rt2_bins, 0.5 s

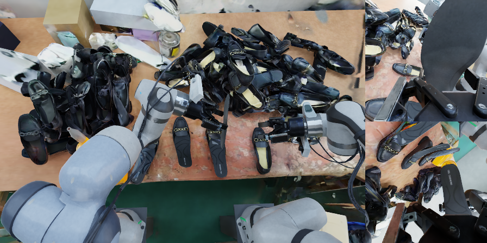R 344 -271 297, 8 91 -42, -75 33 57, 88. L 370 -128 351, -22 -91 -36, -88 3 48, 78. Camera 51 53 1123, 38 -2 -92, -3 -100 1

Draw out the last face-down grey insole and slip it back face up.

0 127 160 126 162 105 146 0 128 128 128 128 128 128 147
